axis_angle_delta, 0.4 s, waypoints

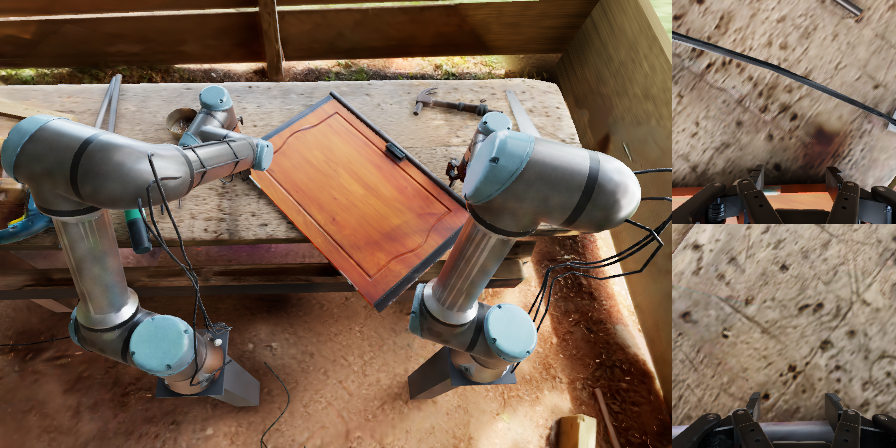R 472 -398 15, 1 0 -100, -80 -60 0, 66. L 574 286 17, 0 0 -100, 80 59 0, 66. Camera -194 25 1074, 47 -3 -88, -4 -100 1

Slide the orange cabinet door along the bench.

right position: -1.3 0.8 0.1; rotation: -0.02 -0.01 -1.00 1.6; gripper: 6.5
left position: 1.1 0.2 0.1; rotation: 0.02 -0.32 -0.95 1.7
